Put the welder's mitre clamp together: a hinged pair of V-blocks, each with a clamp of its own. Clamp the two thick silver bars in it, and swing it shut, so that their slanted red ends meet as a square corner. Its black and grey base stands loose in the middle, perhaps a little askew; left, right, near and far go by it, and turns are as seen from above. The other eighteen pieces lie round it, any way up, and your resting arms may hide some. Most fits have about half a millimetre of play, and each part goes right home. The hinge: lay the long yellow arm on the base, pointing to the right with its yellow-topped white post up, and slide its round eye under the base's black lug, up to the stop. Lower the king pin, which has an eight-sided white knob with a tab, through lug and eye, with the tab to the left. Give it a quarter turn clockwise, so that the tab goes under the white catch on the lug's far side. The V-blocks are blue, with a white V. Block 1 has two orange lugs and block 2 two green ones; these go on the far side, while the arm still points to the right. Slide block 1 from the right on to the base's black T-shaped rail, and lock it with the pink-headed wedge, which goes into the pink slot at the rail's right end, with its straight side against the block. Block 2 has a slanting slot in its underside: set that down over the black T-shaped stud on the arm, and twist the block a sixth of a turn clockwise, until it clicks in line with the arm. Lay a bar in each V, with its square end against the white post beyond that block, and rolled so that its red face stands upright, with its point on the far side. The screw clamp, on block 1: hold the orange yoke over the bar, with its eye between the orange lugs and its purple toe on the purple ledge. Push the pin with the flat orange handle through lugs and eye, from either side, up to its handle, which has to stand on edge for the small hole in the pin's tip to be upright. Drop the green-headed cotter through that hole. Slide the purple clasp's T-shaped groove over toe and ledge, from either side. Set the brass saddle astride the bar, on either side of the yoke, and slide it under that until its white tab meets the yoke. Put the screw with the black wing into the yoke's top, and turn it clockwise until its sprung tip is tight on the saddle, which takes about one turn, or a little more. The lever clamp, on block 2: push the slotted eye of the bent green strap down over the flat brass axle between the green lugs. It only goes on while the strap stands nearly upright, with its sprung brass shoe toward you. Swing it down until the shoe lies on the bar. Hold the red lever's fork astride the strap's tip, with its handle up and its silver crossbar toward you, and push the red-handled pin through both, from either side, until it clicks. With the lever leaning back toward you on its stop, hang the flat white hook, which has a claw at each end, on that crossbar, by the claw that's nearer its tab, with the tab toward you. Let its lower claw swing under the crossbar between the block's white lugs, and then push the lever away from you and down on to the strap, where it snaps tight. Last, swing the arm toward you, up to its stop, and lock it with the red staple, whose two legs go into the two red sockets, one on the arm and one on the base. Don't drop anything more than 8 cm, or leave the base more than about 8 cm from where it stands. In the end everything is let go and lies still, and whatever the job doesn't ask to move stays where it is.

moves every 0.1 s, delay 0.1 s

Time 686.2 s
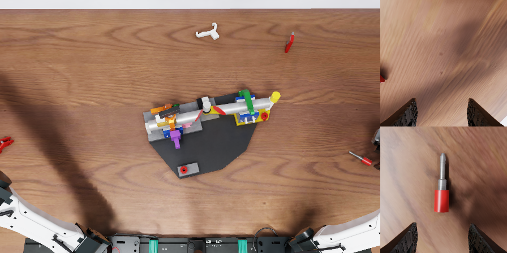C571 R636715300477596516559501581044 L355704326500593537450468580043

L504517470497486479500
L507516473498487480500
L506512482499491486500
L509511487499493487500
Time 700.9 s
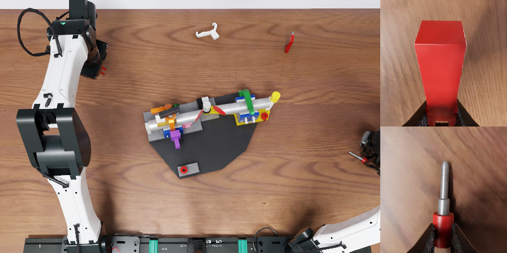C571 R633725301477596516559501581015 L437703367484596524533482593019

L507487505503505507490
L503489503502504507490
L502490504502504507490
L503490504503504507490
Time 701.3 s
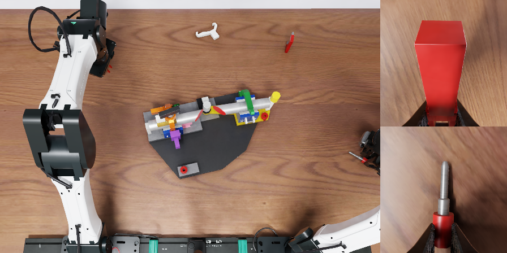C571 R633725301477596516559501581015 L441701368482595526537482591019

L504489505503504506490
L503490504503504506490
L500490502502503505490
L497491502502502505490
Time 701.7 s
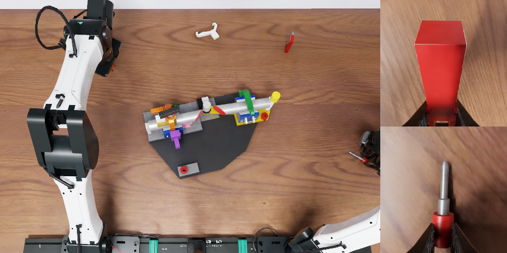C571 R633725301477596516559501581015 L444701369480594528540482590019

L496491501502501504490
L496491501502501504490
L496491501501501504490
L496491501501501504490
L496491501502501504490
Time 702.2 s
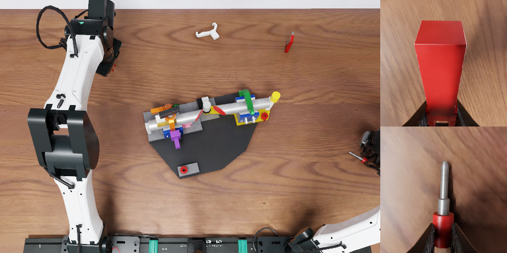C571 R633725301477596516559501581015 L443700369480594528541482590019

L496493500501501503490
L497493500501501503490
L497493500501501503490
L497493500501501503490
L497493500501501503490
L497493500501501503490
L497493500501501503490
L497494500
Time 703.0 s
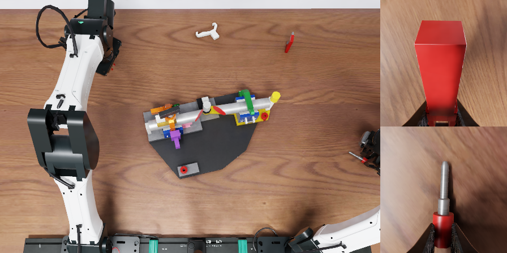C571 R633725301477596516559501581015 L443699370479593529541482589019

L498496500
hold
hold
hold
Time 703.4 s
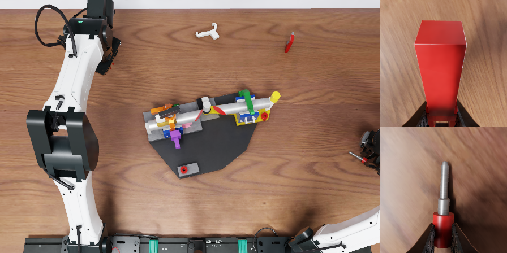C571 R633725301477596516559501581015 L442698370477593530542482589019

R500495500 L515497503501504503490
R500490500 L529494505503509507490
R500485500 L540492508504512509490
R499478501 L543490507506513510490
R499472501 L539490506506511510490
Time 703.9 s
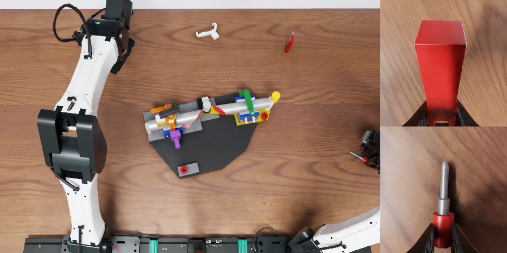C571 R632723300475596514559503581015 L455697371475590536554482582019

R501467503 L535490504506510511490
R502473503502500497490 L521495501503506508490
R492475508502497499490 L521497501504507508490
R480475511501495501490 L525495501505507509490
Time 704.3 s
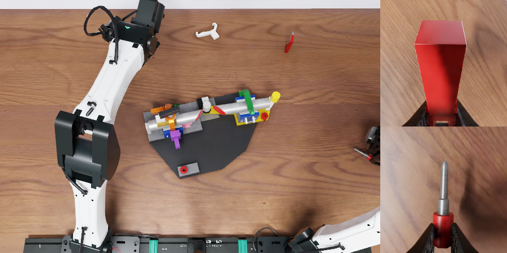C571 R632716301476596514558503581015 L467693373473585545564482574019

R473471516502493502490 L532494499506509510490
R481475514503495500490 L526499496503507508490
R481473514504495501490 L526501494503507509490
R476472514504495503490 L526502494504507510490
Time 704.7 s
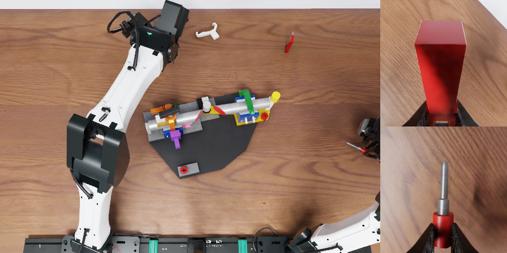C571 R625710305473596511552505585015 L478689373472580553572481566019

R471468517505493503490 L529500494505508511490
R478473516506495502490 L524502493503506509490
R478471514507495502490 L524501491503506509490
R475469513506494504490 L525501491505506509490
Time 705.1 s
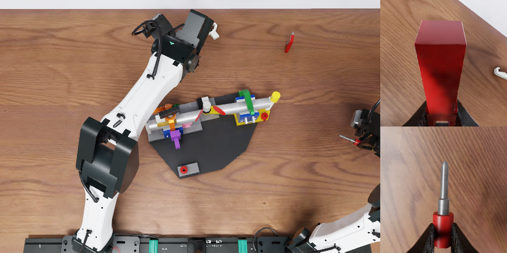C571 R618703309470595510545504589015 L491687372472573562580483557019

R469465515507493504490 L530500490506507510490
R477470514507494503490 L523502490504506509490
R476470512508494503490 L523502488504506509490
R475468512507494503490 L523502487505505509490
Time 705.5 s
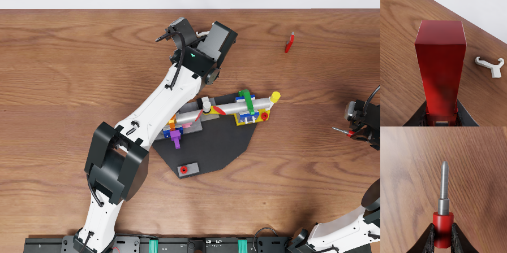C571 R610695313467594511538503592015 L503685369473566570586484548019

R469464513508492504490 L527500486507506510490
R476469512508494503490 L522502487505505509490
R476470511509493503490 L522503485505505509490
R473469510508492504490 L522503484506504509490
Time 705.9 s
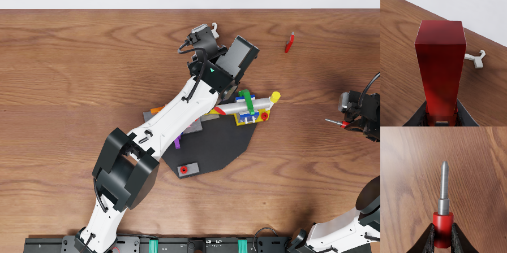C571 R603687317464593512531500595015 L514683365475559577591486540019

R467465511509490505490 L526502481508505510490
R474470510509492504490 L520503483506504509490
R473473511508491504490 L519504481506503509490
R469475512507489504490 L519503480507503509490
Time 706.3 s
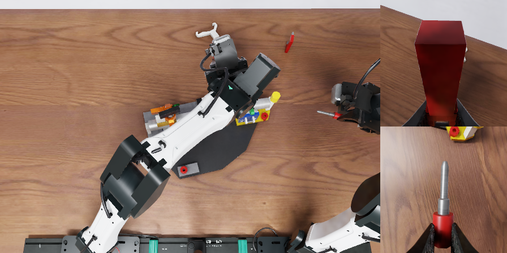C571 R595680320461591513523496597015 L524682359478550584594488532019

R463475515507486504490 L522503477508503510490
R471482511506489505490 L517505480506503509490
R473496513502489504490 L516506478507503509490
R472509515498488504490 L515508476508502509490
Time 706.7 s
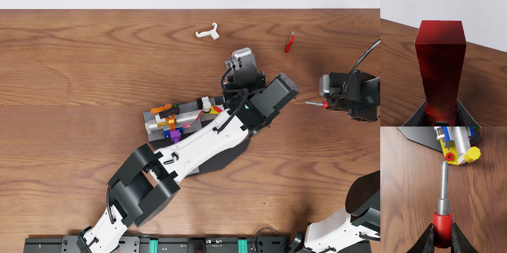C571 R586673325459590514511490599015 L534680353481541589596489525019

R467516519495486503490 L517508472508502510490
R475516513495489503490 L513507476506502509490
R480521511494491501490 L511508474507501509490
R482526510493492500490 L509511472508500509490
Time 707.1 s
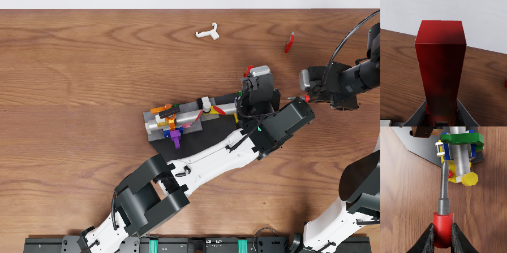C571 R577677330457590505498494600015 L542680344484532594598492519019

R480534511492491498490 L511512467509500510490
R486530508493493498490 L508511472507500509490
R491527506493495498490 L503514474506499509490
R494525504494496498490 L498517478506498508490
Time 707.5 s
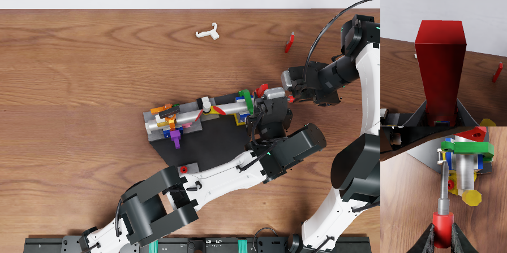C571 R570685333458591495489500599015 L549680334486522597599493516019

R493525504494496498490 L496518479505498508490
R493523502494497498490 L497518479504498508490
R497517501495499499490 L496516487502498507490
R500511500497500500490 L494514495501498506490
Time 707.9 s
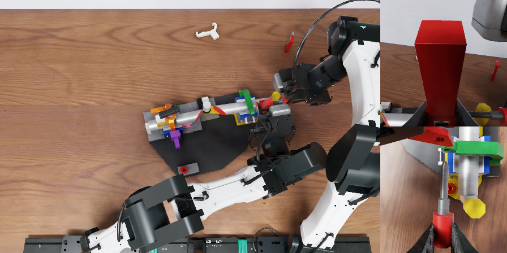C571 R568691334461591490485504599015 L550681327485515598599496515019

R501508499 L492515500500498505490
R501508499 L493516500499499505490
R501508498497500500490 L493517500499499505490
R500507498497500500490 L494516501499499504490
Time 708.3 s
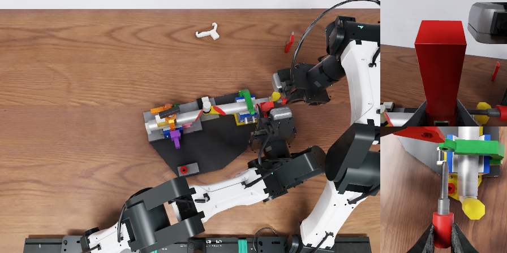C571 R568691335461592490485504599015 L550681327485514598599496516019

R500508498497500500490 L494515501499499504490
R500507498497500501490 L494515501499499504490
R500507498497500501490 L494515501499499504490
R500507498497500501490 L494515501499499504490
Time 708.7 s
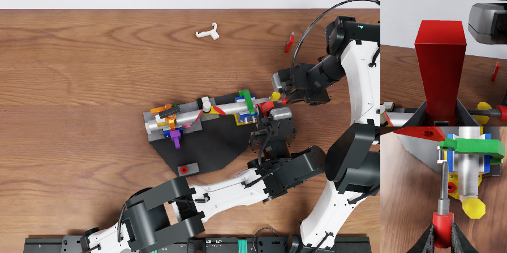C571 R568691335461592490485504599015 L550681327485514598599496516019

R500507498497500501490 L494516500499499504490
R500507498497500501490 L494516500499499504490
R500507498497500501490 L494516501499499504490
R500507499 L494516501499499504490
R500505499 L494516500499499504490
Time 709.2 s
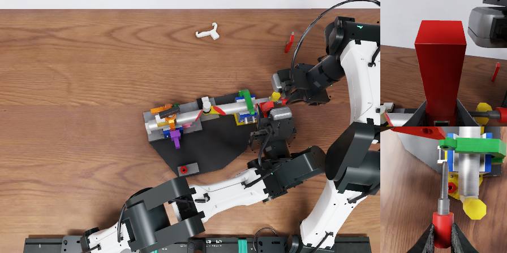C571 R568692335461592489485505599015 L550680327484514598599496516019

R500502498 L494516500498499504490
L494516500498499504490
L495516501499499503490
L495514501
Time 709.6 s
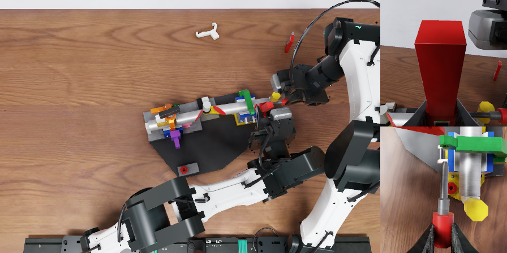C571 R568693335461591489485506599015 L549681327484514598599498516019

L495515501
L495516501499499503490
L495516501499499503490
L495516501499499503490
L495516501499499503490
L495516501499499503490
L494516501499499503490
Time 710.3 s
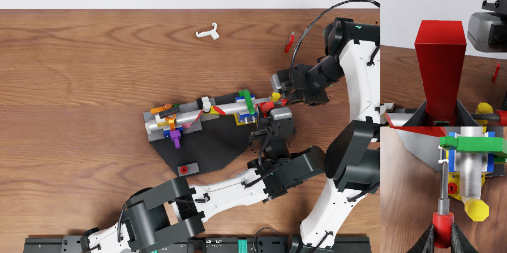C571 R568693334461591488485506599015 L549681327484514598599497516019

L495515501499499503490
L496512501499499503490
L497510501
L497510501
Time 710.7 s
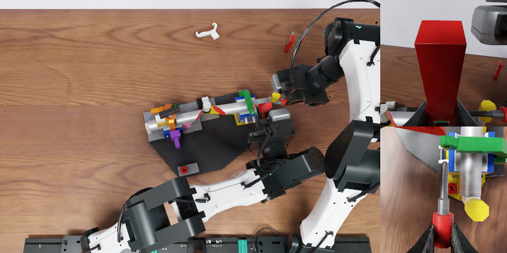C571 R568693334461591488485507599015 L548682327484514598599498517019

L498510501
L498510501
L498510501
L498511501
L498511501
R504494500502501499490 L498516497499500504490
R508488500503502498490 L499523493500499505490
R513477500506503497490 L499529492500499505490
R519467500510505495490 L501533492500500504490
R524454501514506494490 L501530494499500504490
R525445499517507493490 L500523497499500504490
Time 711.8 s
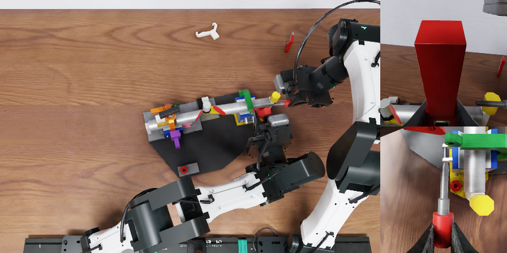C571 R571689333461591491489505599015 L548687325483513598598500517019

R524446500517506493490 L500517498
R523447498517506493490 L500514498
R521447495517507493490 L500515498
R521446493517507493490 L500515498
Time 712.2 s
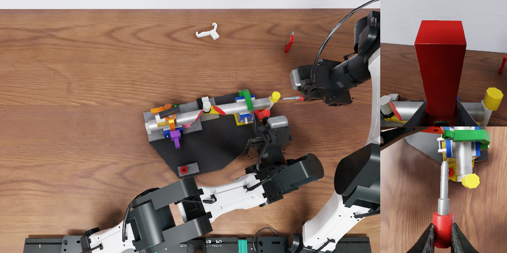C571 R577676331463593504495493600015 L548687325483512598598500518019

R520444491518508494490 L500515498
R520443491519508495490 L500515498
R519445490518509496490 L500515498
R524452491516512498490 L500513498
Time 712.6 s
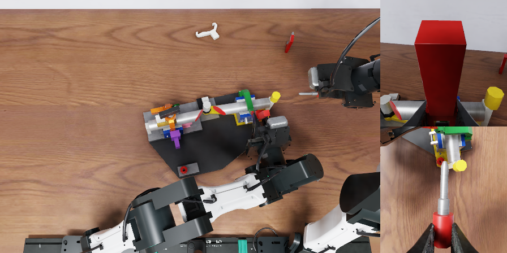C571 R583662328468593520502480598015 L548689325482512598598501518019

R530459491515514501490 L501508498
R530483498508513503490 L501503499
R525503506501509504490
R518517510497506504490
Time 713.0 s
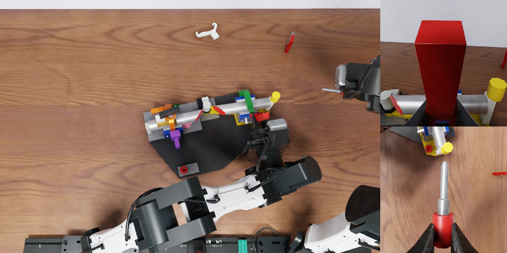C571 R592657325469590530515473595015 L548691324482513598598503517019

R518530514494505504490
R519537514492504503490
R518539512491504503490
R518540511491504503490
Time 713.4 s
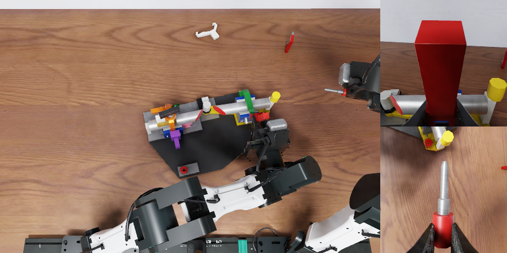C571 R596668329465591523519482597015 L548691324482513598598503517019

R518542509491504502490
R517540507491503501490
R513529504493503500490
R512524502494502499490
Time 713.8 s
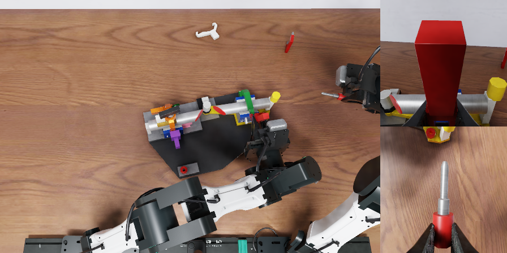C571 R599680331461591515521493597015 L548691324482513598598503517019

R512522501495502498490
R512523501494502498490
R512523501494502499490
R512520501495502498490
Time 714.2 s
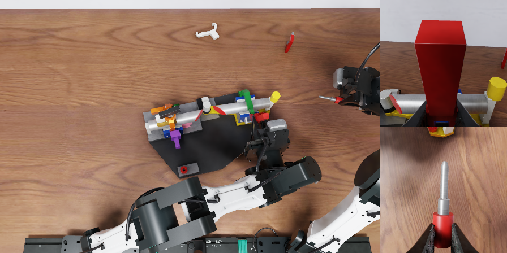C571 R600686331460591511521498598015 L548691324482513598598503517019

R511514501497502498490
R510512500497502498490
R509512500497502498490
R510514500497502498490
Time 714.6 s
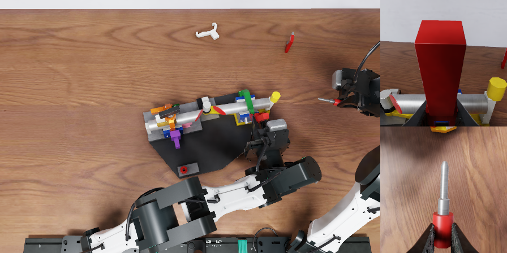C571 R601689332459591509522500598015 L548691324482513598598503517019

R510515500496501498490
R510514500496501498490
R510511500498501497490
R509507501499501497490
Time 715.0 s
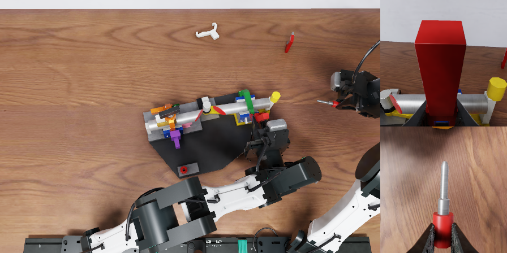C571 R602692332459591507522502598015 L548691324482513598598503517019

R508504500499501497490
R508503500499501497490
R508503500499501497490
R508503500499501497490
R508503500500501497490
R508503500500501497490
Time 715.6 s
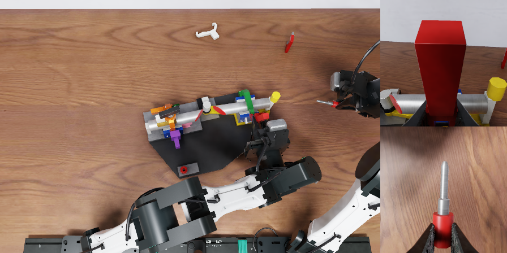C571 R602693332459591507522502598015 L548691324482513598598503517019

R507503500
R506503500
R505503500
R505502500
R505502500
R505502500
R505502500
R505502500
R505502500
R505502500
R505502500
R505502500
R505502500
R504502500
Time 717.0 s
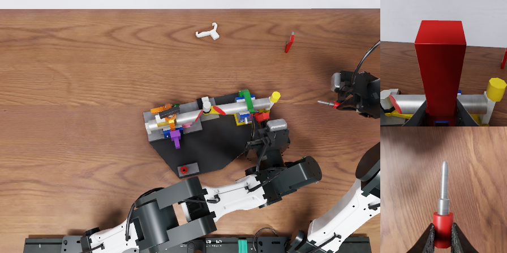C571 R603693332460592507522502598015 L548691324482513598598503517019

R503501500
hold
hold
hold
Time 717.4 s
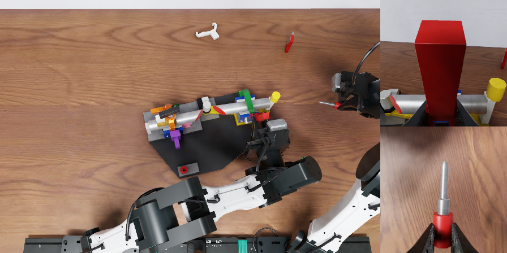C571 R604693331461592507522502597015 L548691324482513598598503517019

R504495502501501498490
R506490503503500496490
R510481505506500494490
R513473507508499491490
R517458510513499487490
R518446509515498484490
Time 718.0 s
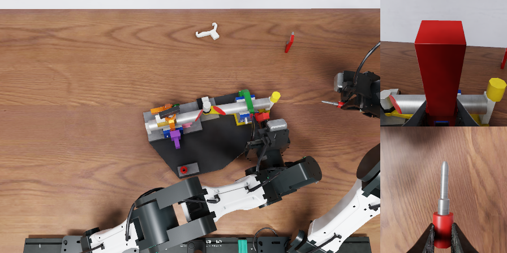C571 R607691332466594509523499597015 L548691324482513598598503517019

R516431505518497481490
R514419501521496479490
R498418495520494481490
R484423490518493484490
